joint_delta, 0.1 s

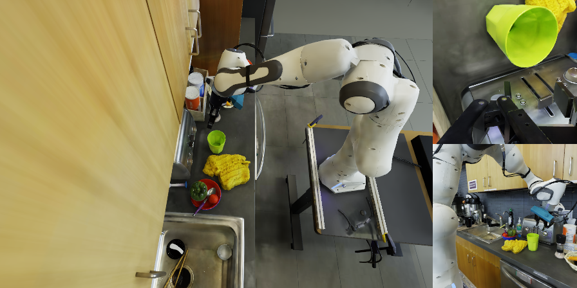R joints -6 15 -17 -116 42 129 -42, 598 -149 303, 25 39 -88, 9 90 43, 52. Camera 532 422 1226, 3 -45 -89, -100 -6 -1

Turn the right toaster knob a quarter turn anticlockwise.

R478557508559556494456499
